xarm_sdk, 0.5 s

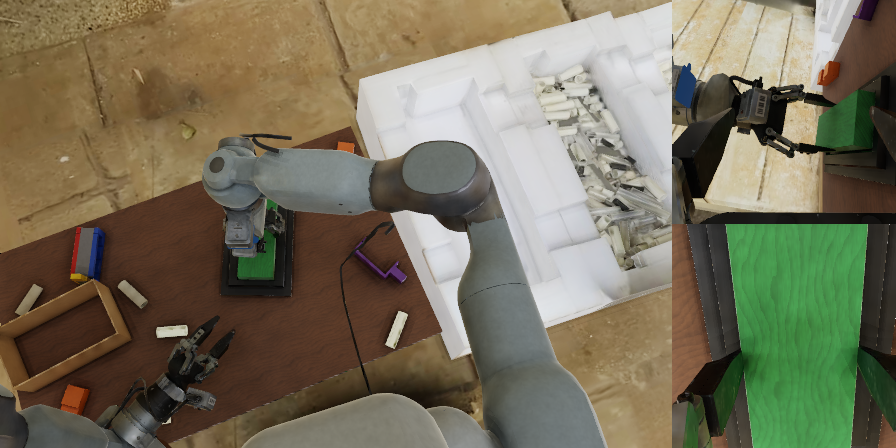R 498 37 209, -2 0 -100, 31 95 -1, 70. L 325 133 292, 55 -84 1, -17 -13 -98, 86. Camera 98 -5 1447, 29 -9 -95, -29 -96 0
right.set_servo_cartesian([497.9, 36.6, 208.7, -179.6, -1.0, 162.1])
right.set_gripper_position(587)
left.set_servo_cartesian([324.7, 132.5, 292.0, -89.2, -12.5, -147.0])
left.set_gripper_position(725)

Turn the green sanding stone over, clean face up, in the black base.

right.set_servo_cartesian([499.3, 37.8, 202.8, -179.9, -1.3, 162.3])
right.set_gripper_position(240)
left.set_servo_cartesian([322.4, 134.5, 287.1, -89.9, -12.6, -146.6])
left.set_gripper_position(724)
